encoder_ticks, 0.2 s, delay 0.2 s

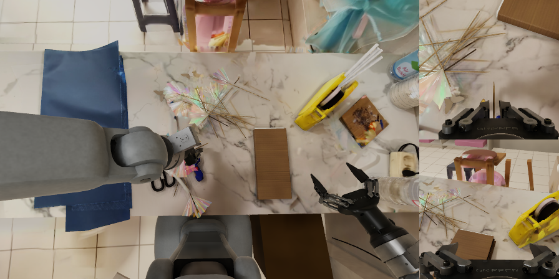R joints -120 73 70 135 20 -33 -38, 300 -331 191, 78 24 -58, 28 -96 -2, 102. L joints 149 60 -72 -113 -99 22 -15, 370 9 76, 16 -37 -91, -91 -40 0, 15. Camera 295 2 720, 15 -3 -99, 0 -100 3
678,2877,2849,3584,2275,1677,1612,102,3739,2725,1230,767,927,2300,1880,15

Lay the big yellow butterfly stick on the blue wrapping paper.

678,2877,2849,3584,2275,1677,1612,102,3716,2716,1227,751,917,2309,1885,0
